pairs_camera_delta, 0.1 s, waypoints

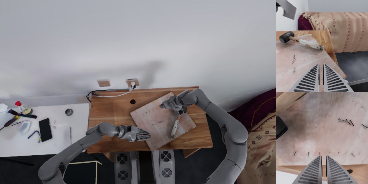R 176 104 1346, -33 19 92, -80 46 -38, 11. L 75 299 1213, 85 24 48, 2 88 -47, 11. Camera 1302, -1 -47 -88

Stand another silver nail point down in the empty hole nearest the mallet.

R: position x=+5 y=+17 z=-32 rotation rx=-25.5 ry=+7.1 rz=+28.1 grip=+1 | L: position x=+0 y=-1 z=-1 rotation rx=+0.1 ry=+0.1 rz=+0.0 grip=+1
